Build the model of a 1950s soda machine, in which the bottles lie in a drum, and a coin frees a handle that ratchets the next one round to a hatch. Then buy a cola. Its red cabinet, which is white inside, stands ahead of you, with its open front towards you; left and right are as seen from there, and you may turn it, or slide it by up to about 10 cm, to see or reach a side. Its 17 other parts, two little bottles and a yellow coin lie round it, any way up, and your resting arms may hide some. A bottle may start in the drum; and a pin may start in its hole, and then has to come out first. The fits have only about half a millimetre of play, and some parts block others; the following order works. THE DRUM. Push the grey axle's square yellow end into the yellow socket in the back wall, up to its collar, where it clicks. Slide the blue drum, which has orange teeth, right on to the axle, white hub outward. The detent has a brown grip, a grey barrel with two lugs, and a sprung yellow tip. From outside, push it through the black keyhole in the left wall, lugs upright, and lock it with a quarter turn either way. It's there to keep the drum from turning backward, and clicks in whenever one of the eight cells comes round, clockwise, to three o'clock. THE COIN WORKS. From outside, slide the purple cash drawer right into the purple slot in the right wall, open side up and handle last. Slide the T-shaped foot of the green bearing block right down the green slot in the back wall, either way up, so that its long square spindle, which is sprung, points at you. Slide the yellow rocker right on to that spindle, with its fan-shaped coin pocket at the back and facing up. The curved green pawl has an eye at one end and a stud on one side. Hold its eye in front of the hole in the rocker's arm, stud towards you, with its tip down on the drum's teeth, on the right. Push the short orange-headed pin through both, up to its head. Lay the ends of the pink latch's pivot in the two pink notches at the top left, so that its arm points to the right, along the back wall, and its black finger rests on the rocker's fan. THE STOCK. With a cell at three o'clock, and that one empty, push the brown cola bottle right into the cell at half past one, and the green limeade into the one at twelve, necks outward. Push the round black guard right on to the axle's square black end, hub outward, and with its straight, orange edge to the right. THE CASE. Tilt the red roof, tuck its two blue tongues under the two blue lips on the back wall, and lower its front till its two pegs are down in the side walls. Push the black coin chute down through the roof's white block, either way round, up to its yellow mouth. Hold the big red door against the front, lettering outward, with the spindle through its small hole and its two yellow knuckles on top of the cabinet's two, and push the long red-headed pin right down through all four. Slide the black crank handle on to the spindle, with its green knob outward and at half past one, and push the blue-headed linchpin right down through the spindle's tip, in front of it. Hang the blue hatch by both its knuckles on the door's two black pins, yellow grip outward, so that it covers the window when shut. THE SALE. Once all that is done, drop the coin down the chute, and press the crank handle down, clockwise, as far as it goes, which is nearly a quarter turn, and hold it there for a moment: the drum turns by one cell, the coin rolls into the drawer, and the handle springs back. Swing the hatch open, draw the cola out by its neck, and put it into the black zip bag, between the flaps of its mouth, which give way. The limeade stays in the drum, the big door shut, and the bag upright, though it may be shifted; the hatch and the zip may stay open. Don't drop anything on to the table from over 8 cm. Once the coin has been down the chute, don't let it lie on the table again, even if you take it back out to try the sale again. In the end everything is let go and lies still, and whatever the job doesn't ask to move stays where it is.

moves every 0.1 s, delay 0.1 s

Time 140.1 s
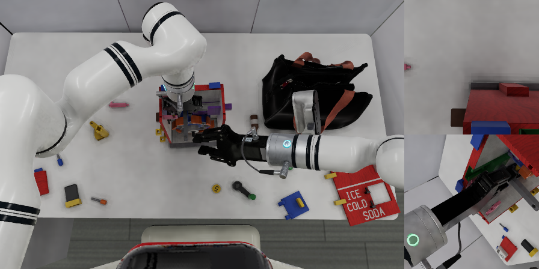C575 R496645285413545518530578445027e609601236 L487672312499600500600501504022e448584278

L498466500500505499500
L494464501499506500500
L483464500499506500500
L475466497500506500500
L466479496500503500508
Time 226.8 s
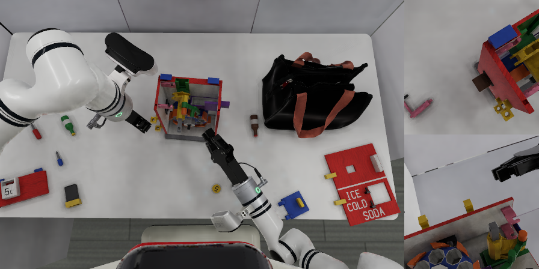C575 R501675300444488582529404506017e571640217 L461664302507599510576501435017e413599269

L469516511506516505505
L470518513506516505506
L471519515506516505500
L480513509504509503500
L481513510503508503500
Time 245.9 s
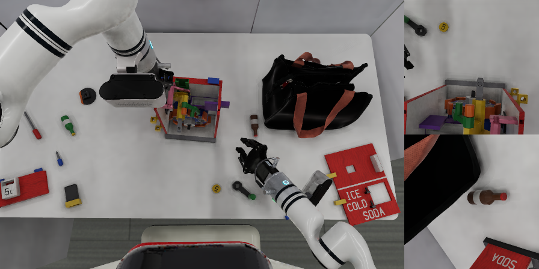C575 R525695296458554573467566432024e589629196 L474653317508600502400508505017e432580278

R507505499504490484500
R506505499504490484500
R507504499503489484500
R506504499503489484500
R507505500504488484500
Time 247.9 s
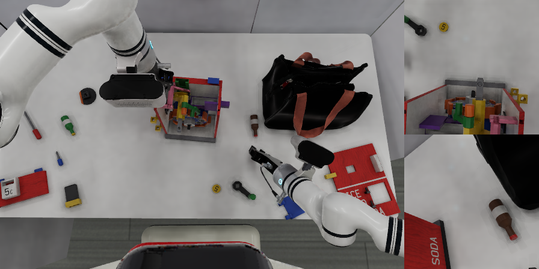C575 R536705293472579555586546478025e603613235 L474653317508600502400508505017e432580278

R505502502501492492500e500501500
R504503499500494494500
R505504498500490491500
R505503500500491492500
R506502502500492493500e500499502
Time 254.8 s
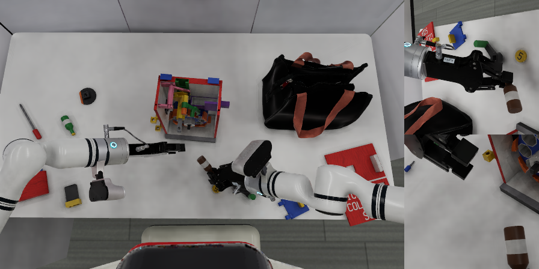C575 R503703278434572521560534573010e598609249 L483680290577562516437578502035e400628228

R493498502502497504491
R492498501503496505491
R492498501503496505492
R492498501502497504491
R492498501502497504492
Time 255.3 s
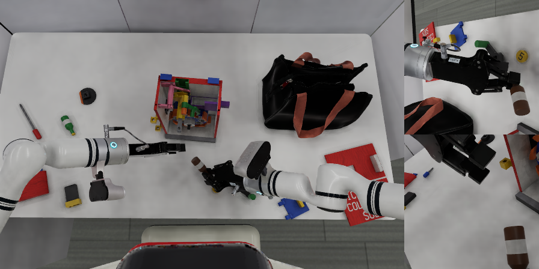C575 R500702278427566519552535578010e596609251 L483680290577562516437578502035e400628228

R493499500503496504491
R494499500502497503491
R496499500
R498499500
hold
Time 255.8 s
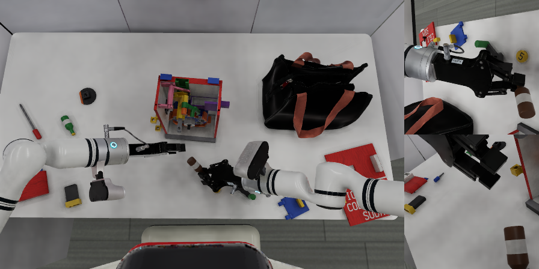C575 R497702278423562518547536581010e595610252 L483680290577562516437578502035e400628227

hold
L502505486
L505511472
L505517464
L502512479
L506518489500501501500
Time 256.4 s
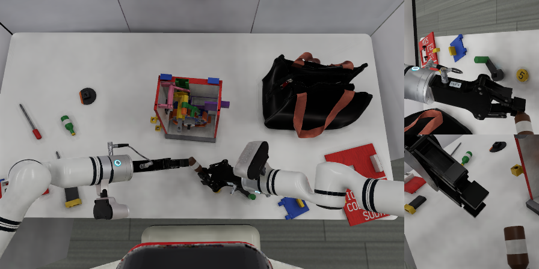C575 R497702278423562518547536581010e595610252 L486683280577561516438578502035e400630219

L510524493
L509520493
L508515503
L507514509
L508513508
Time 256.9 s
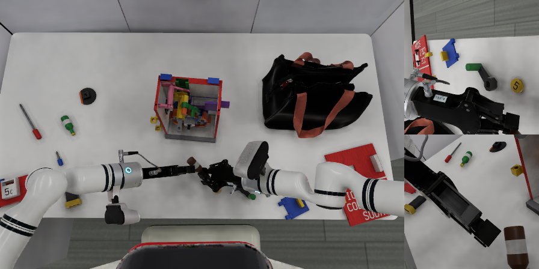C575 R497702278423562518547536581010e595610252 L489692279577561516438578502035e404633218

L506508505
L507506503
L507507502
L506507501
L505506501
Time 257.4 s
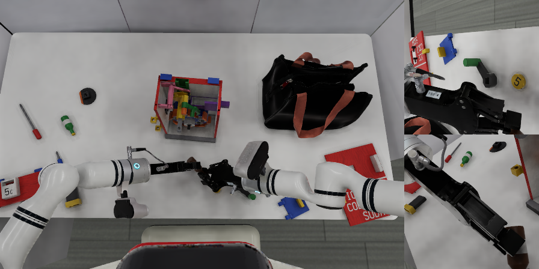C575 R497702278423562518547536581010e595610252 L493695282577561516438578502035e408634221

L504505501
L504505500
L504506501
L504505500
L502503500501501501465
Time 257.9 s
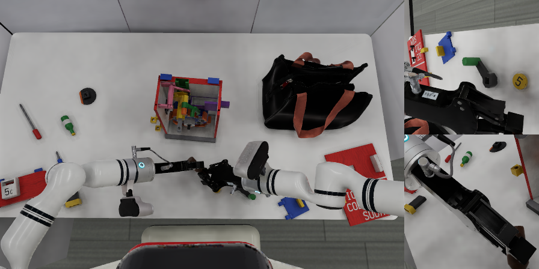C575 R497702278423562518547536581010e595610252 L495697282577561516438578502035e410635222

L500502499500501501465
L500501499500501500478
L500500500500501500479
L500500499500500500479
L500500499500500500479
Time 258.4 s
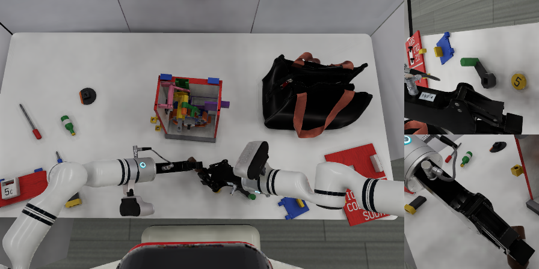C575 R497702278423562518547536581010e595610253 L495698282577562515437578503021e410635222

hold
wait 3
R500500501500500500514
R500500501500500500513
R500500500500500500510
hold
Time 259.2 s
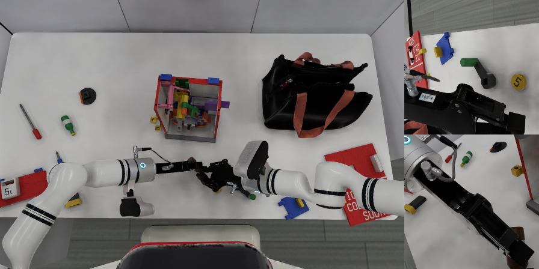C575 R497701278423562518547535581020e595610253 L495698282577562515437578503021e410635222

hold
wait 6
R505496499
R511491497
R514489497
R515489497
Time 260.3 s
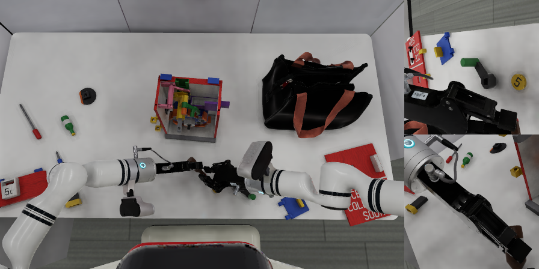C575 R500699277423562517547536581021e597608252 L495698282577562515437578503021e410635222

R519494494501499501500 L499501500494496498490
R522498492502498502500 L499501500489492497490
R518501494e511500486 L499500501492494498490
R514502495501499501505e509504484 L500500501495496498490
R512504494503498501505 L500501501494495498490
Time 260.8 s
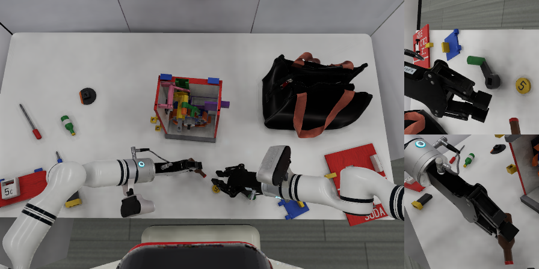C575 R507697274422560517545537581021e602604248 L495698282578561515440579491021e410635222

R513506494502498501500 L500500501495496498490
R509503496 L500499501496497498490e496497503
R508503497501499501500 L499500501496497499490e495497503
R506502497e504506487 L498501502497498500490
R506503497501499501500e504507486 L499501501498498500490
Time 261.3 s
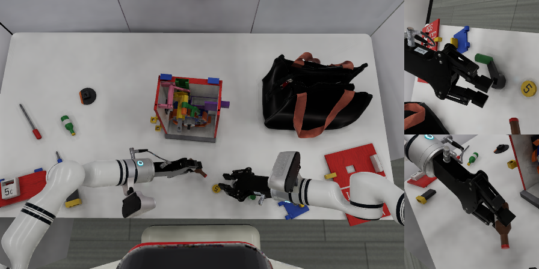C575 R512699272420558516542535583025e604606244 L495699282579560514443580479021e410635223

R504502497
R502502498 L499501501494495498490
R500499500 L498502501488491496490
L499501501485489495490
Re501504492 L499501500485489496490
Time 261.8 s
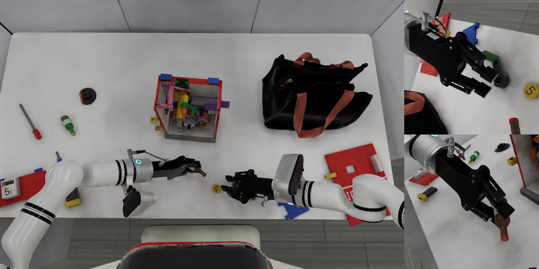C575 R514700271419557516541535584025e605608240 L494699282580559514449578463021e410635223

Re502505490 L499501500488492496490
L499501501490493497490
L500500501494496498490
L501499502
L500499502
